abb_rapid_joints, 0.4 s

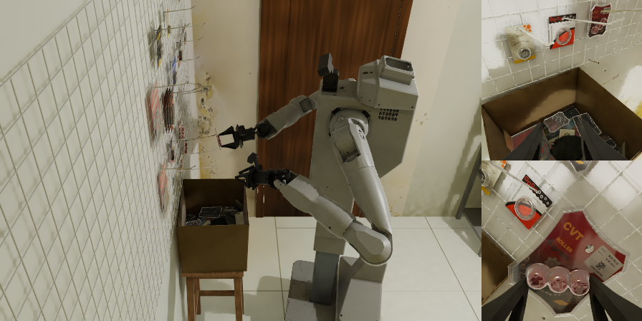R joints -43 -45 66 124 -23 -35 -27, 568 13 1247, 88 47 -8, 40 -64 65, 54. L joints -37 49 22 -146 57 30 -14, 426 275 1247, 92 -29 -28, -30 -95 -1, 32. Torso joints -154. Base. Camera 107 1746 2355, 17 -81 -56, -98 -21 0
T_ROB_R: MoveAbsJ [-42.8,-45.0,66.0,124.0,-23.4,-35.2,-27.4], vmax, fine, tool0;
T_ROB_R: g_MoveTo 53.6;
T_ROB_L: MoveAbsJ [-37.4,48.9,21.8,-146.1,56.8,29.8,-14.0], vmax, fine, tool0;
T_ROB_L: g_MoveTo 32.3;
Set_torso [-154.3];
Set_base [0.0,0.0,0.0];

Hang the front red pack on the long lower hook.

T_ROB_R: MoveAbsJ [-42.8,-44.7,66.0,123.0,-23.2,-34.6,-27.1], vmax, fine, tool0;
T_ROB_R: g_MoveTo 47.3;
T_ROB_L: g_MoveTo 32.0;
